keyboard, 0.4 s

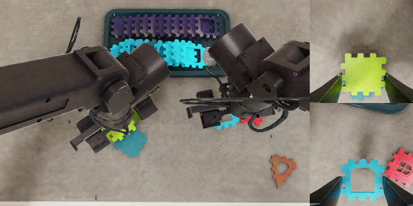R 126 647 244, -14 98 15, 97 10 23, 51. L -61 666 223, -1 100 8, 81 -4 59, 52. Camera 701, 0 93 37, 100 0 0

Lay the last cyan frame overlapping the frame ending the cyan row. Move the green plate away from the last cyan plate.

R> a14 r5 w49 k1 e5 j4 x11 L> a44 r3 s7 i2 j4 x12
